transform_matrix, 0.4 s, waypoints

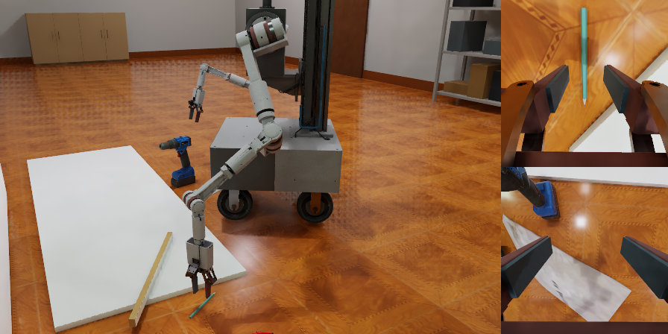R 503 -466 319, 21 16 -97, 59 -81 -1, 78. L 228 821 57, 0 -1 -100, 91 -41 0, 43. Base. Camera -32 2055 960, 7 -94 -34, -100 -8 0
right matrix: 0.782 0.589 0.206 0.503 0.567 -0.808 0.157 -0.466 0.259 -0.006 -0.966 0.319; gripper: 0.078
left matrix: 0.406 0.914 0.001 0.228 0.914 -0.406 -0.010 0.821 -0.008 0.005 -1.000 0.057; gripper: 0.043
base: 0.000 0.000 0.000

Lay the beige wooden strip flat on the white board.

left matrix: 0.135 0.991 -0.021 0.338 0.991 -0.135 -0.020 0.744 -0.023 -0.018 -1.000 0.064; gripper: 0.044
